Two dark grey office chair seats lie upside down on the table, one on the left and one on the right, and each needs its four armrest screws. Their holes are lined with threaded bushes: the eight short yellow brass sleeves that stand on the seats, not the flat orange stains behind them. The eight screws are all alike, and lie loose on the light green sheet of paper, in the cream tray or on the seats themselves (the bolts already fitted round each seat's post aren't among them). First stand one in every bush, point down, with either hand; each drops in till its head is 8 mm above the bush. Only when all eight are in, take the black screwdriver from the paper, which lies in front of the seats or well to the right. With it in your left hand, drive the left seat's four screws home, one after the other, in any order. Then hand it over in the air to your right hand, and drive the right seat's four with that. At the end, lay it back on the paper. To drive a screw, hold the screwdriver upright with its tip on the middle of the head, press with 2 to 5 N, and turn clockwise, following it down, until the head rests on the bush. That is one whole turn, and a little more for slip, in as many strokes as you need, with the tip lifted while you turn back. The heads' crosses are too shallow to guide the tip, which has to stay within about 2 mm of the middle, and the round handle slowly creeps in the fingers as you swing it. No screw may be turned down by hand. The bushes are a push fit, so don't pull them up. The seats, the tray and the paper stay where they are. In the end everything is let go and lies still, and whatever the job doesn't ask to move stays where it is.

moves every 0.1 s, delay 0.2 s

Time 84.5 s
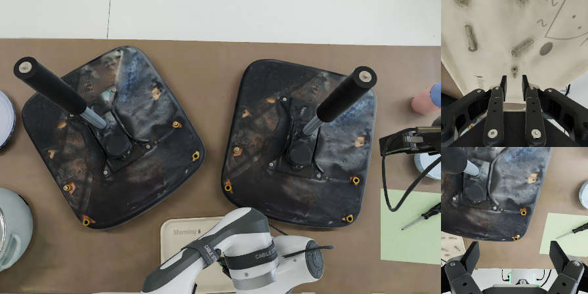C581 R592634264501600496600499501088e603581150 L498710201445582486525500403026e438599171

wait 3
L501504500
L501507500
L500509499
L500511499
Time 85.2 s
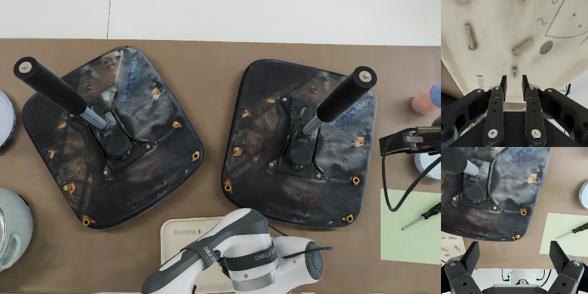C581 R592634264501600496600499501088e603581150 L498710200445582486525500403026e438599171

L501511500
L502511500
L503510501
L503510501
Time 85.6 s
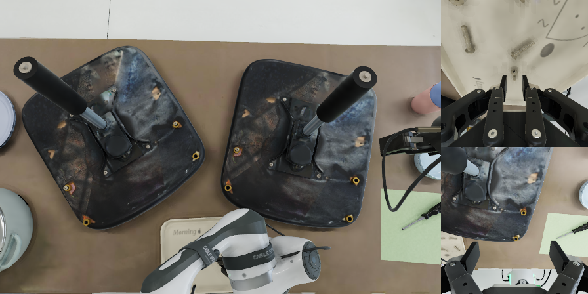C581 R592634264501600496600499501088e603581150 L497712200445582486525500403026e437599171

L503510501
L504509500
L504509500
L504508500
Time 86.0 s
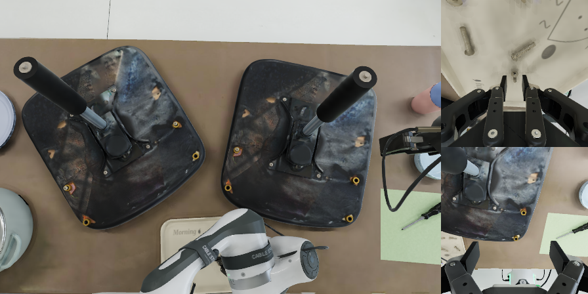C581 R592634264501600496600499501088e603581150 L497713200445583486524500403026e437599171

L504507501
L504507501
L505507501
L505507501
L505505501
L505502501
